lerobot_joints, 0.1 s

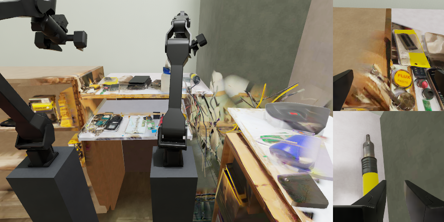R joints -6 125 125 -46 20 -23, 566 -331 268, 62 -42 -67, -5 -87 50, 19. L joints 1 69 75 -44 0 -1, 354 215 336, 79 1 -62, 3 -100 1, 86. Camera -431 -188 465, 88 0 -48, 0 -100 0
{"right_j1.pos": -6.2, "right_j2.pos": 124.9, "right_j3.pos": 125.1, "right_j4.pos": -45.7, "right_j5.pos": 20.2, "right_j6.pos": -22.5, "right_grip.pos": 22, "left_j1.pos": 0.9, "left_j2.pos": 69.3, "left_j3.pos": 75.2, "left_j4.pos": -43.8, "left_j5.pos": -0.1, "left_j6.pos": -1.1, "left_grip.pos": 100}

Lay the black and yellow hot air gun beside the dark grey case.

{"right_j1.pos": -6.2, "right_j2.pos": 124.9, "right_j3.pos": 125.2, "right_j4.pos": -45.8, "right_j5.pos": 20.2, "right_j6.pos": -22.5, "right_grip.pos": 27, "left_j1.pos": 0.9, "left_j2.pos": 69.3, "left_j3.pos": 75.2, "left_j4.pos": -43.8, "left_j5.pos": -0.1, "left_j6.pos": -1.1, "left_grip.pos": 100}
